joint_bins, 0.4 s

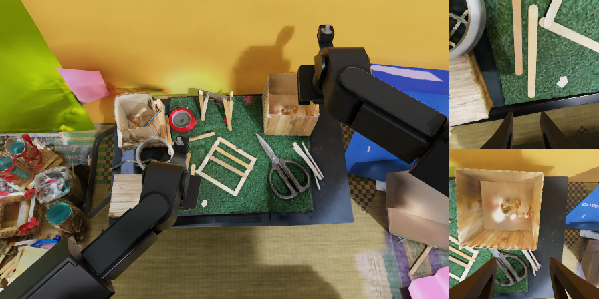R joints -73 21 81 -72 -75 -50 70, 601 -140 215, 31 -3 -95, -1 -100 2, 50. L joints 34 -26 -53 92 39 37 -86, 442 147 70, 15 -4 -99, -18 -98 1, 25. Camera 174 66 846, 44 -2 -90, -3 -100 2

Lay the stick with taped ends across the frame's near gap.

124 129 136 127 117 126 121 129 137 125 107 122 150 139 145 63
